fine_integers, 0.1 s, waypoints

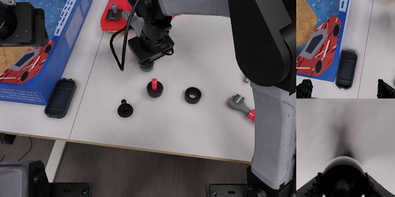R 369 7 42, 22 14 -97, 54 -84 0, 44. L 268 243 219, 50 2 -87, 4 -100 0, 71. Camera -84 -3 555, 53 1 -85, 1 -100 -1
36919,737,4194,-29206,-8615,-3909,4395,26844,24315,21859,-30200,-633,-8069,7124

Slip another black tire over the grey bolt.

36915,747,3251,-29275,-8631,-3622,0,26899,24318,21897,-30203,-447,-8102,7164
